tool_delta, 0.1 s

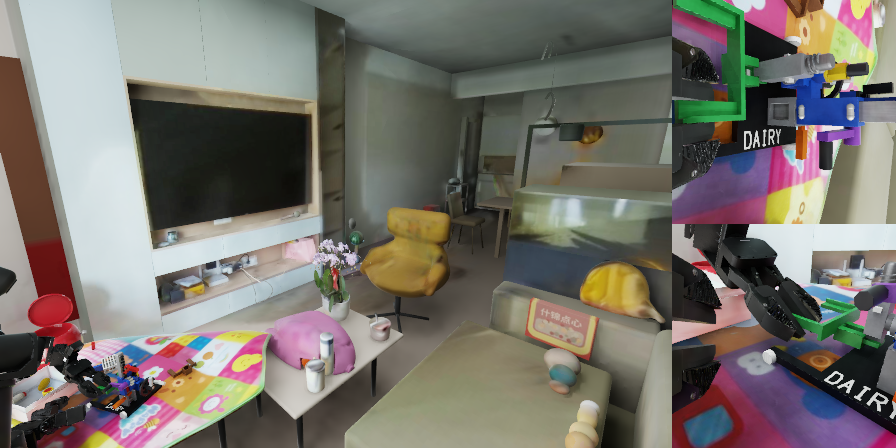R -1012 952 958, -31 45 84, 22 89 -40, 19. L -969 982 1083, 83 51 -23, -26 -2 -97, 18. Camera 1021, 0 24 97, 100 0 0

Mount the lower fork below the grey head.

R500500500500500500499 L502500504500500500482
